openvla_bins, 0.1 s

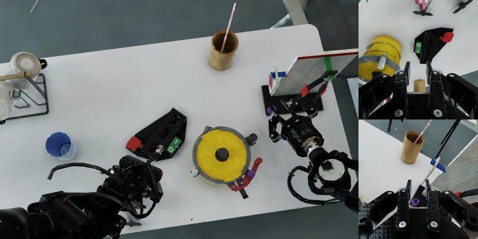R 269 -36 1065, -29 -62 73, 81 -56 -16, 29. L -84 140 983, 21 -11 97, -87 -47 13, 29. Camera 1219, 0 -27 -96

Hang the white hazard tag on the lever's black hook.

128 126 130 122 125 139 88 128 128 128 128 128 128 88
